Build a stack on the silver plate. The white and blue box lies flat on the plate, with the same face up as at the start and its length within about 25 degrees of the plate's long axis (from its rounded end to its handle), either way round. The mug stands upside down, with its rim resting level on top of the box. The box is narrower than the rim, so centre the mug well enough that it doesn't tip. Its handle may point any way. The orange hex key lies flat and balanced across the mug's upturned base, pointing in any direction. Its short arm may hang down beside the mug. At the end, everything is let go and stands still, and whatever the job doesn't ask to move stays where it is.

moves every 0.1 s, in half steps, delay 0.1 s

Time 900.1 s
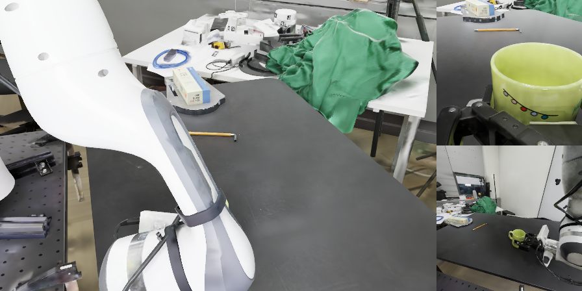C532 R495634401514519597599500486088e436520376

hold
hold
hold
hold
R500500500500500500460
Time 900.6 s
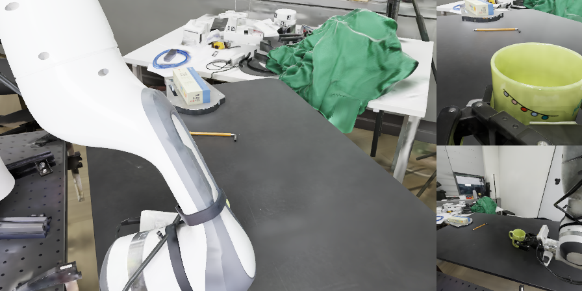C532 R495634401514519597599500486088e436520376

R500498500500500500460
R500498500500500500460
R500498500502500501460
R500474500500498500460
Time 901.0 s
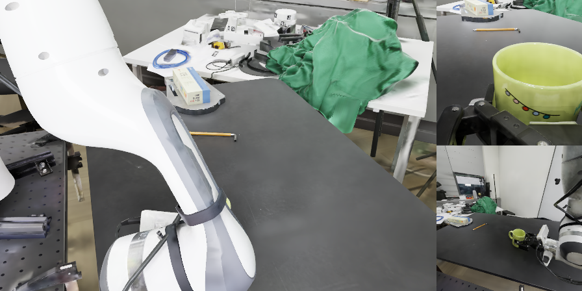C532 R495634401514519597599500485085e436519376

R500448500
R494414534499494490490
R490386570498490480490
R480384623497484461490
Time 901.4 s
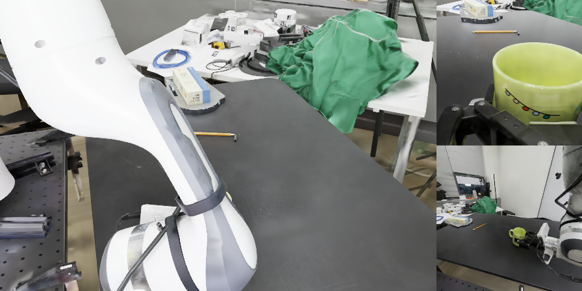C532 R496629402514520597599497486085e435516378

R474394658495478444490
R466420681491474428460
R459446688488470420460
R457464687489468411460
